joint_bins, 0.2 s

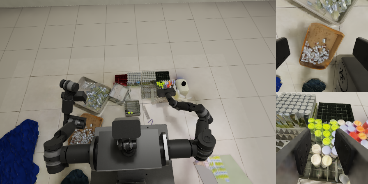R joints 158 -67 -43 58 -15 -29 -41, 636 -319 134, 81 7 -59, 9 -100 1, 30. L joints -127 -90 104 -101 -13 136 -21, 418 405 323, 0 -1 -100, 1 -100 1, 86. Camera -100 -36 1480, 46 -2 -89, -5 -100 0

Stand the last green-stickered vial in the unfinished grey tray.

124 123 128 116 124 133 134 90 128 128 128 128 128 128 128 255
